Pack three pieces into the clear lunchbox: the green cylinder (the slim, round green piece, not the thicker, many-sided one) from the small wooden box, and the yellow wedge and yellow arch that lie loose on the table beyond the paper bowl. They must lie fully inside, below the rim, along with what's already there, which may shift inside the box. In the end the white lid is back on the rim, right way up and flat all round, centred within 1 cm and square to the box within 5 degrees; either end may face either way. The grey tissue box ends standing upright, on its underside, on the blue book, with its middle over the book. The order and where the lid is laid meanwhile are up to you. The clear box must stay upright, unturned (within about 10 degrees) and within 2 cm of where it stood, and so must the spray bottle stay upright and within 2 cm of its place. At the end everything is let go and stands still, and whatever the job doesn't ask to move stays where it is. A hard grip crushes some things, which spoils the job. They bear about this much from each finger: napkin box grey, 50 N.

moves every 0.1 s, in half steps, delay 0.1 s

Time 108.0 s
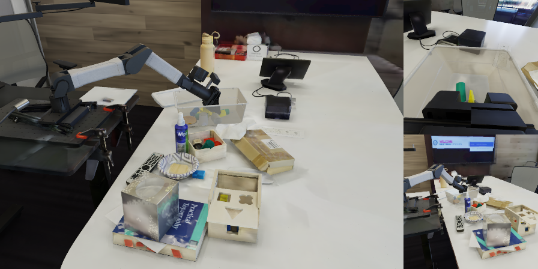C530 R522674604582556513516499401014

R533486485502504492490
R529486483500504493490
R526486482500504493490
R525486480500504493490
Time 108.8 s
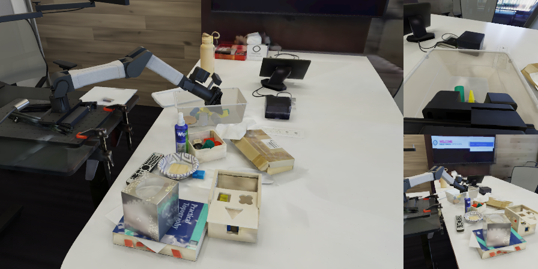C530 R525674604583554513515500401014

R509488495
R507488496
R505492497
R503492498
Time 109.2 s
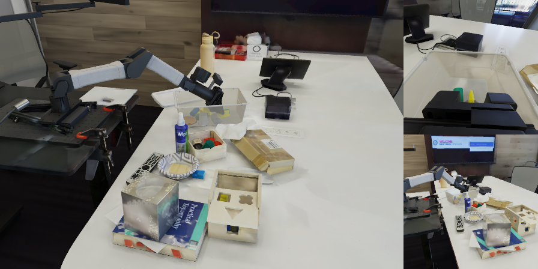C530 R526673602584553512514500401014

R502492503
R499496505
R500496507
R498496508
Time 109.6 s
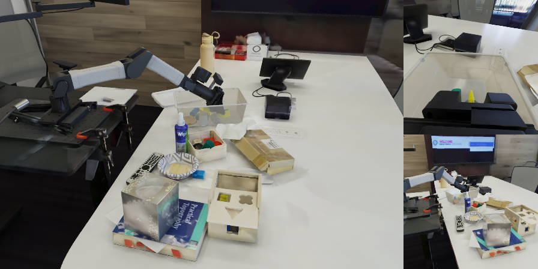C530 R527673602584553511514500401014

R497496507
R497500507
R498500504
hold
R498500501500500500518
R498500501500500500518
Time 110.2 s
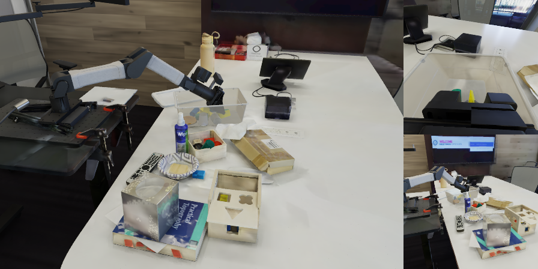C530 R527673602584553511514500401014

R498500501500500500517
hold
hold
hold
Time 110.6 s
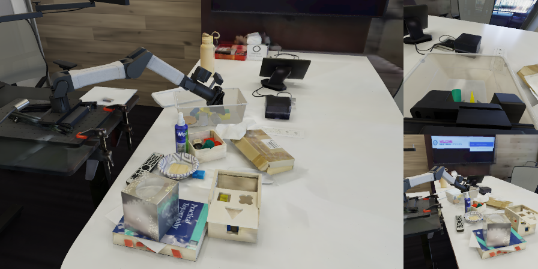C530 R527673602584553511513500401030

hold
hold
hold
hold
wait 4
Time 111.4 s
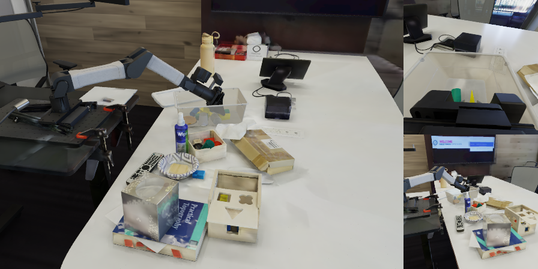C530 R527673601584553511513499401030

R501496502
R501496502
R501496502
R501496502
R501496502
R501496502
R501496502
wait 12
R507476503502500496500
R510454506503500493500
R518424510505500492500
R525394515507500489500
R514372512507500489500
R500362507506500490500
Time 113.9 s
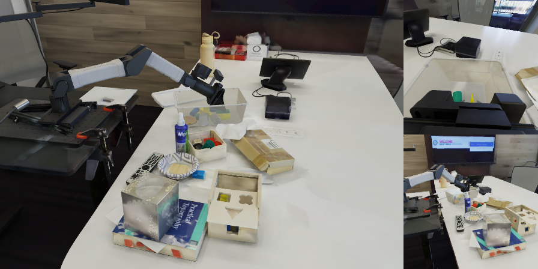C530 R528666602585552512513500401030

R469362500501500497500
R449368493498500501500
R430386507497498507500
R416404522496494509500
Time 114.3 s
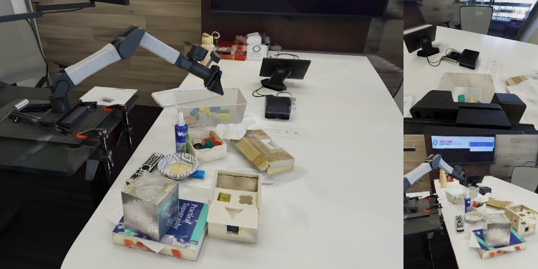C530 R523645602585551512514500401030

R420442545499492510500
R428474559501490509500
R433498563502490511500
R454512537499496510500
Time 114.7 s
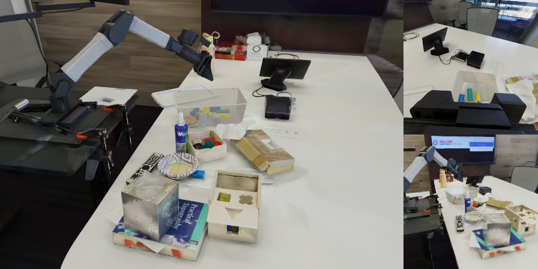C530 R510633610582554517521498402030

R458504534501496509500
R458494539501496506500
R449490551502494508500
R461484544503496505500
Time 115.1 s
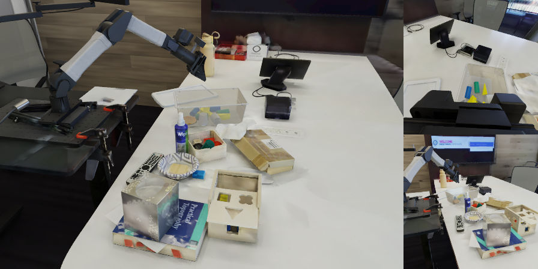C530 R502636617578559519525497403030

R462476550505494504500
R464470554507494503500
R461464563507494503500
R476460554509496499500
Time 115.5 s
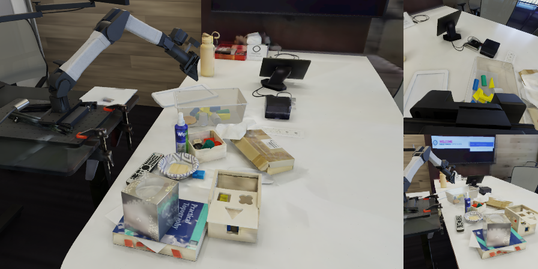C530 R493638624573565521531496405030

R473462560509496499500
R468470559507494503500
R461474567507494503500
R473482553508496502500
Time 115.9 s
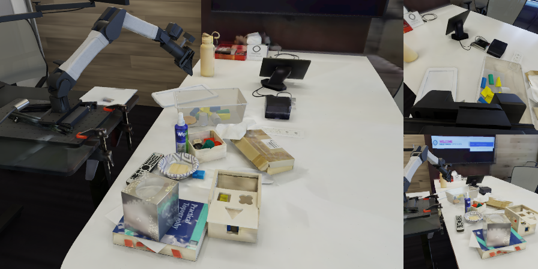C530 R486634633571566525536497407030

R467504554505496504500
R461522551501494509500
R457530561501494509500
R459568552499494510507
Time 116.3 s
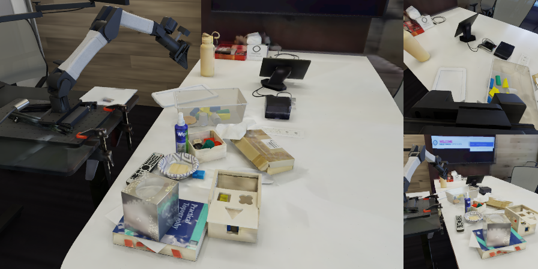C530 R480629642569566530540499408030

R464602538497496511507
R476624522494498513500
R490626503494500513504
R498616497496502509500
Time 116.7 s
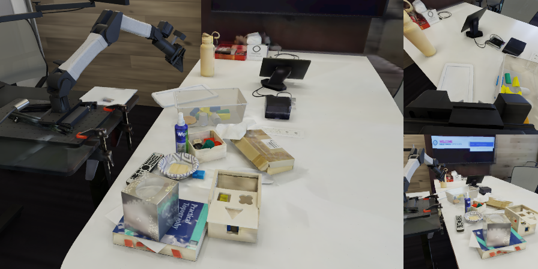C530 R474639649566568532544499410038

R501596497500502507500
R497588490498502508500
R492590486494502510500
R490596483493502511500
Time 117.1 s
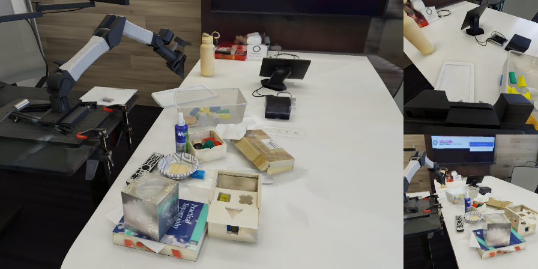C530 R475645651567567533544500410042

R490594480493502511500
R490588480493502511500
R491582482494502510500
R493580484494502510500
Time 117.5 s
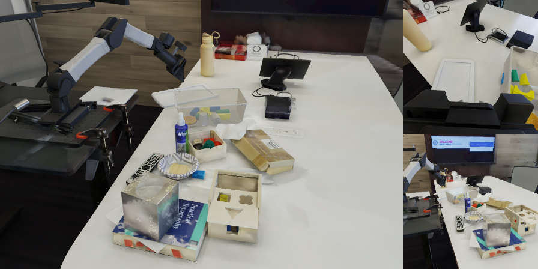C530 R474650650566568532544500410042

R491580482494502510500
R491580482494502510500
R491572482494502510500
R491568482494502510500
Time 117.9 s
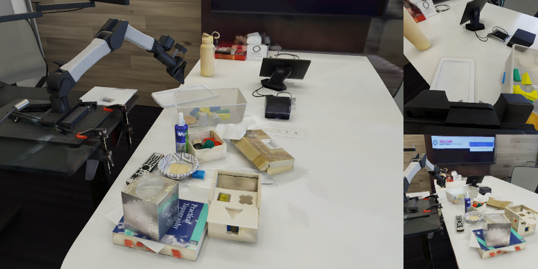C530 R474653650566568532544500410042

R491564482494502510500
R491564482494502510500
R491564482494502510500
R493564484494502510500
R494556485496500509500
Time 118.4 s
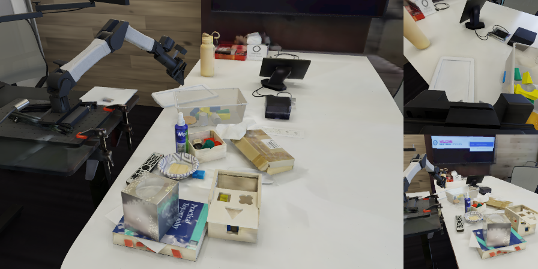C530 R473657649565570531543499410042

R495532491
R501504497
R507490503
R507490500
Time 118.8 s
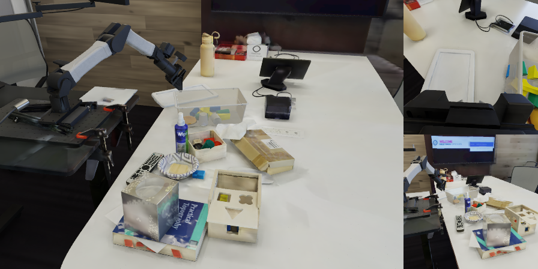C530 R472662648562572530544499410042

R508490498
R506490499
R506490499
R503490501
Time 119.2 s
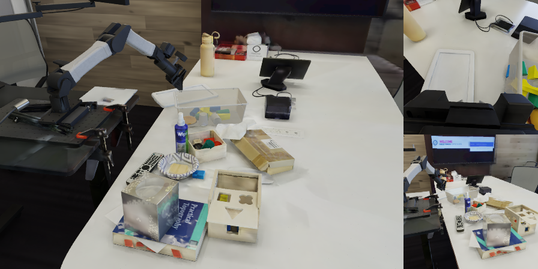C530 R472662648562572530544500410042

R501492502
R501492502
R501492502
R501492502
R501492502
R501492502
R501492502
R501494502
R501494502
R501492502
R514512508501500495500
R528530511504500491500
R540552516505500485500
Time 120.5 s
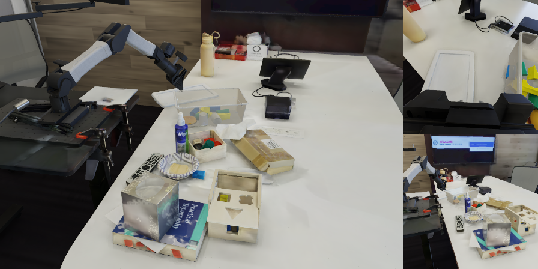C530 R473661649564571531544501410042

R541576510502500487500
R526590494494502494500
R518586487491502496500
R516566493494502494500
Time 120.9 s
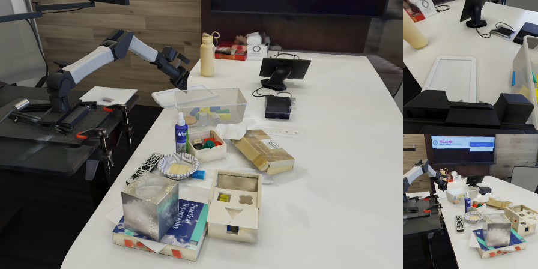C530 R478667652567565535544502410042

R518548499499502494500
R517544497497502495500
R513548495
R508554490
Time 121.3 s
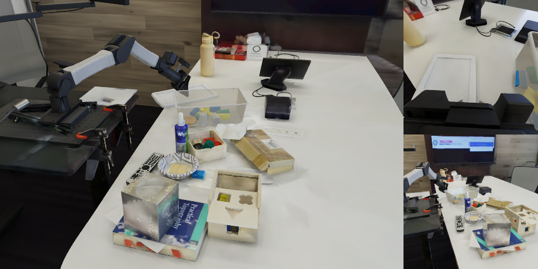C530 R480671653569564535544502410042

R505556488495502499500
R505554488
R505552488
R506550490
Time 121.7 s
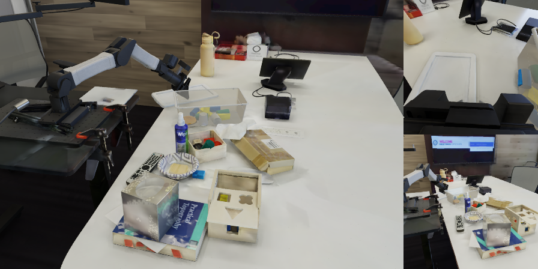C530 R480675653569564535544502410042

R506544490
R506538490
R506534490
R506532490
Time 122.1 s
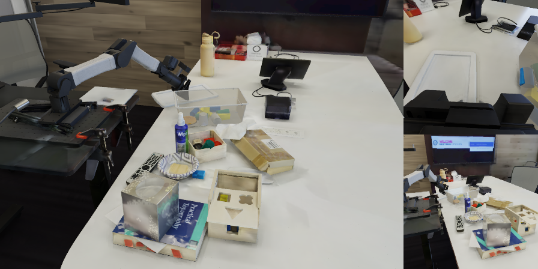C530 R480676653569564535544502410042

R506532490
R505534488
R502530487
R501522490
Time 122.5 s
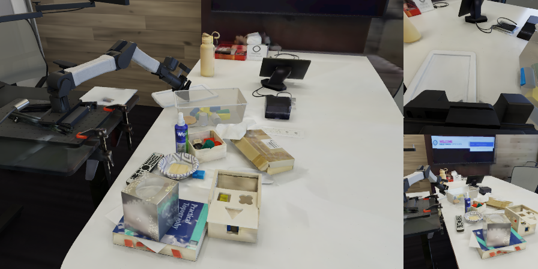C530 R480679652569564534544501410042

R502508496
R500508496
R498508497
R497508495
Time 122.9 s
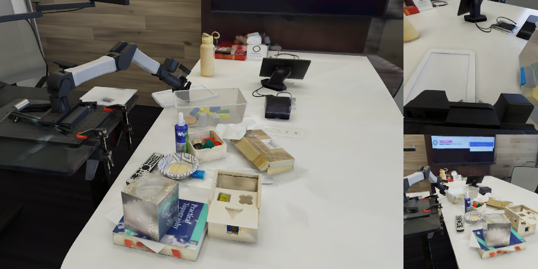C530 R481679652570563534544500410042

R497508495
R497508495
R497508495
R497508495
R498508497
R498508497
R498508497
R498508497
R498508497
R498508497
R498506497
R498506497
R498506497
R498506497498500501460
R498506497498500501460
R498506497498500501474
R496506498498500501483
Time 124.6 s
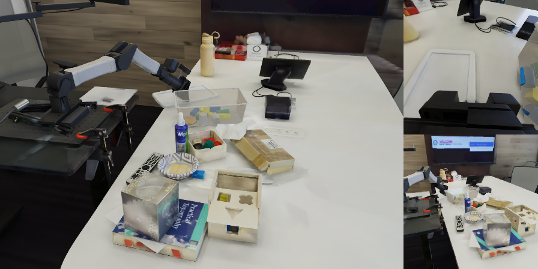C530 R481679652570563534543500410018

R496506498498500501483
R496506498498500501483
R496506498
R496506498
R496506498
R496506498
R496506498
R496506498
R496506498
R496506498
R499486503500498500490
R505466509503498498490
R512438516508500493490
R517410525511500491490
R524380532514498489490
R531352540520500486490
R529354541520500486490
R530356543520500486490
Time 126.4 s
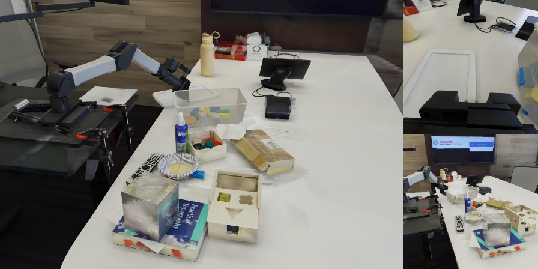C530 R482679652570563534543500410018

R526360543520498486490
R525364546520498486490
R525364546521498485490
R525362546521498485490
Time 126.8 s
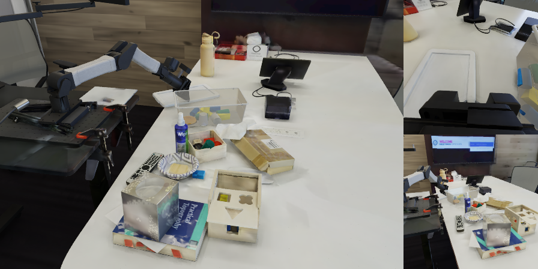C530 R482678651570563533543499410018

R524338548521498485490
R521356543521498488490
R515360537517498490490
R491364517506498499490
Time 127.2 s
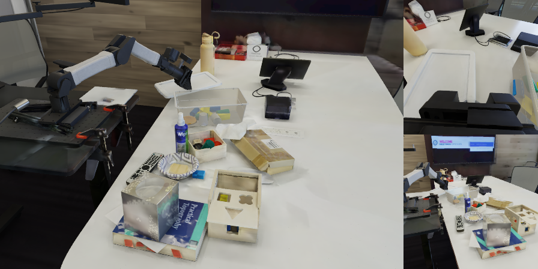C530 R485663656573557537543503410018

R473358505498498504490
R467334496498500504490
R482356506
R479356503506502499490
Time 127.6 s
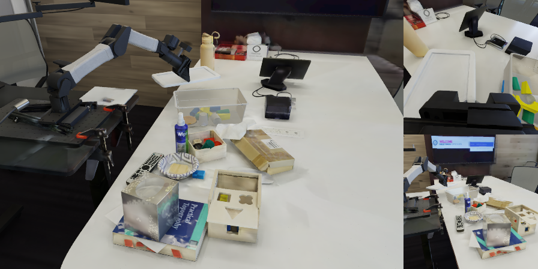C530 R483644652571562533543499410018

R491404477503506501490
R508436455501512502490
R526450445503514501490
R541464432504518500490
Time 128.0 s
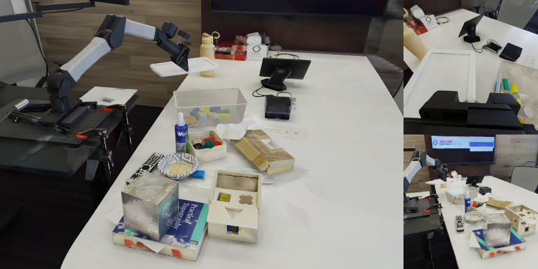C530 R482636649571564531542498409018

R551470418504520500490
R555470421506520499490
R552466427508520498490
R549462434509518495490
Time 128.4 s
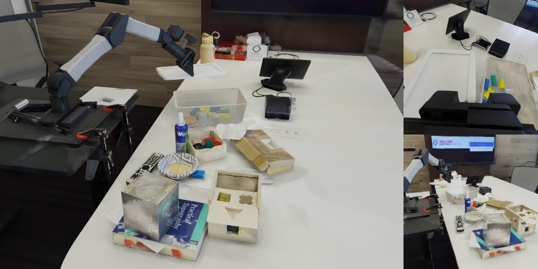C530 R490638634572566522533496406018

R547460437510516494490
R547460437509516495490
R546462433509516495490
R548464432509516495490
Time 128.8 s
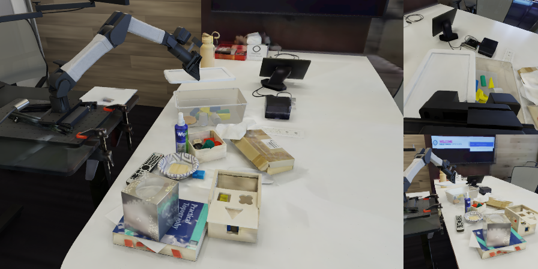C530 R497638622574566516524497403018

R542472431507514496490
R538476431507512496490
R534478431507510496490
R523482437507506496490
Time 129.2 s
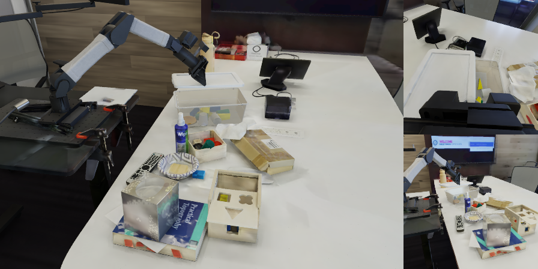C530 R504640609575566509515497401018

R515484447507500496490
R508482458507498496490
R503480470505494497490
R501476483505494497490
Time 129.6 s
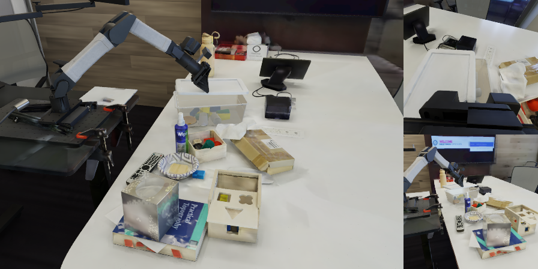C530 R507644596575566505510497401018

R502472492507494496490
R503470493506494494490
R504468495506494494490
R505470492506496494490
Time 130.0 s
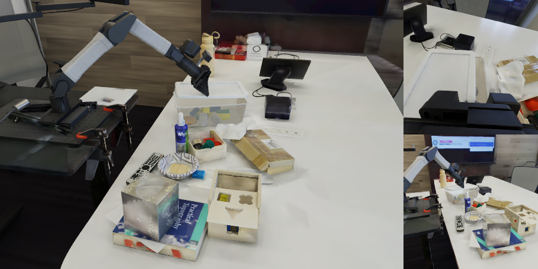C530 R507646593575566506511497401018

R505470492507496496490
R505470492507496496490
R504468495507496496490
R505466501506496494490
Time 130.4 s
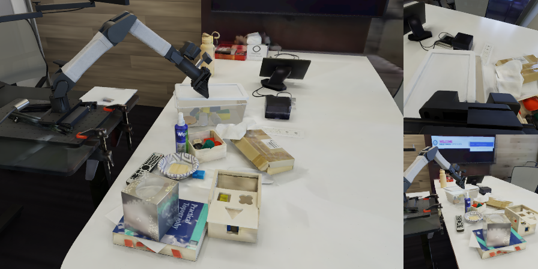C530 R507647590575566506511497401018

R505464509506496494490
R504462511508496493490
R504462511508496493490
R504462511506496494490
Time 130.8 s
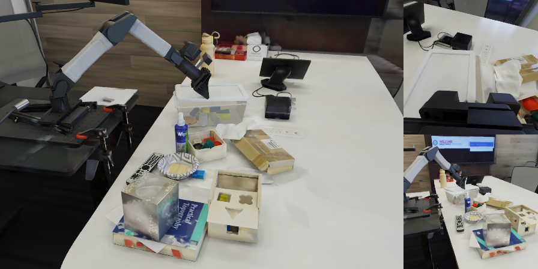C530 R507647589575566506511497401018

R504464511507496496490
R504466511506496494490
R502478508
R499494503
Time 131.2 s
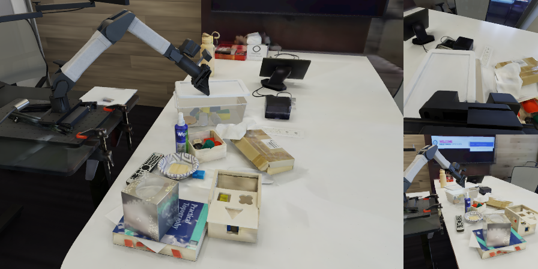C530 R508643591577564509512499401018

R497508499
R496512498
R497510499
R497510499
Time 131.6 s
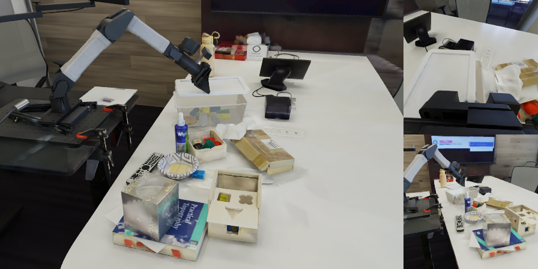C530 R508641591577563510513500401018

R499508498
R499508498
R499506498
R499506498
R500506500
R500506500
R500506500
R500506500
R500506500
R500506500
R500506500
R500506500
R502510480
R504514463
R501516462
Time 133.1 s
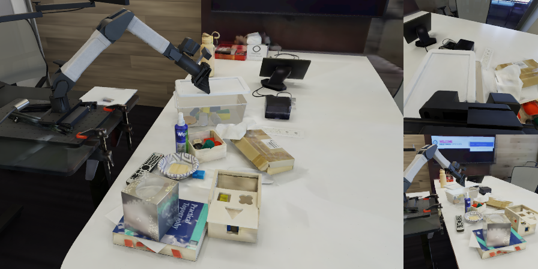C530 R508642590577562510513500401018

R500514461
R502504468
R499500479
R495502484
